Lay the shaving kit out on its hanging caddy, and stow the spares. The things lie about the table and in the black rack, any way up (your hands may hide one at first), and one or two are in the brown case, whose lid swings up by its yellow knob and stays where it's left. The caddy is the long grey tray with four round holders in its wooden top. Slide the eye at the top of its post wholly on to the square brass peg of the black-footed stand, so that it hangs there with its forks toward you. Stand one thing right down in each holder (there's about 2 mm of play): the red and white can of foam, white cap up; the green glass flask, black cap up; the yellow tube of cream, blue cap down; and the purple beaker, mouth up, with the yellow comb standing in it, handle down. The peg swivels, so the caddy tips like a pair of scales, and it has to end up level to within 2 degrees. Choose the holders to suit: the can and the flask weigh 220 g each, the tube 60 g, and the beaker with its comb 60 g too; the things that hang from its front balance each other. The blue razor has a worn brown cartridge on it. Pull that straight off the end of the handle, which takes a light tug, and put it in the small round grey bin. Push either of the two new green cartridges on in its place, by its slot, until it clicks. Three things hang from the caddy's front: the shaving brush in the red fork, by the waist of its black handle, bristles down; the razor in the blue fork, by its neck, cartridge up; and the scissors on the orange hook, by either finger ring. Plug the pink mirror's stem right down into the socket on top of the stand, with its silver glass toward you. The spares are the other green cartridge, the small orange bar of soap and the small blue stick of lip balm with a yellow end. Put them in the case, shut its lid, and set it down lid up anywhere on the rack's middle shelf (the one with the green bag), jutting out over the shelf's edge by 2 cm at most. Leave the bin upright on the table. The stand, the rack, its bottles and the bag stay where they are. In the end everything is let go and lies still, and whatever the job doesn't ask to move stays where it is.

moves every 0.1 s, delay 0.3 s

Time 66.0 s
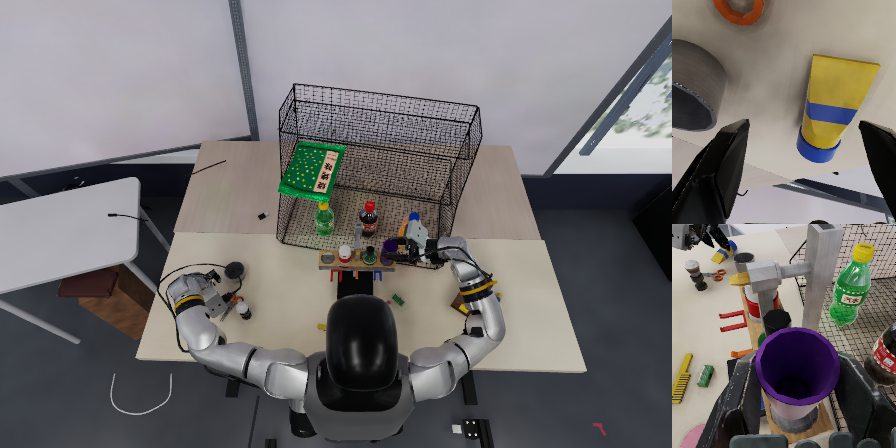C556 R531708367414543526529501596039e583701313 L406749357480590539418506443064e433694304

L490495498500498503500
L490495498500498503500
L490495498500498503500
L491495498500498503500
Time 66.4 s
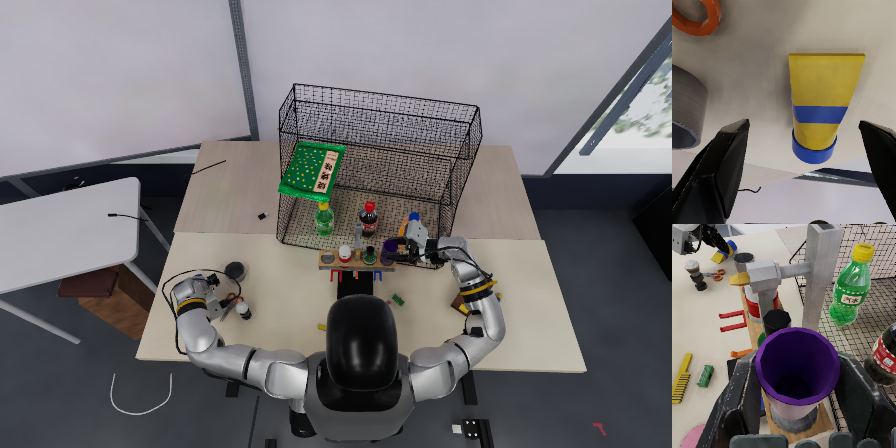C556 R531708367414543526529501596039e583701313 L405750358478588541415503448064e432694303

L493496499500498502500
L496497499
L497498500
hold
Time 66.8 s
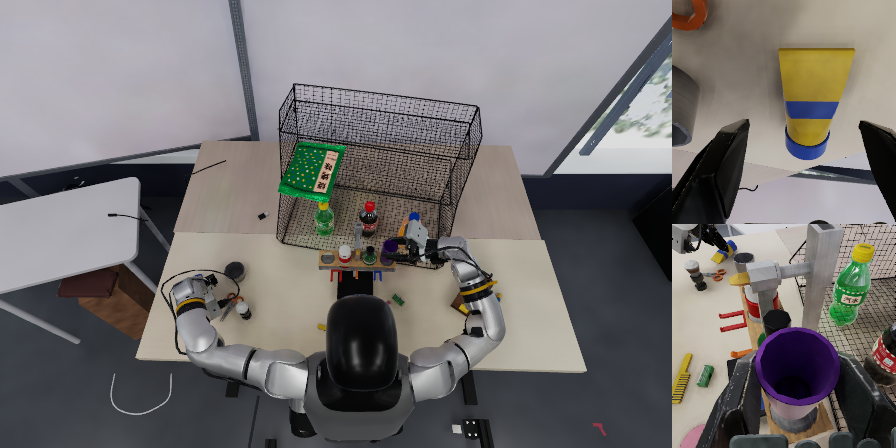C556 R531708367414543526529501596039e583701313 L404749357476588541415502447064e432694303

hold
hold
hold
R500502500
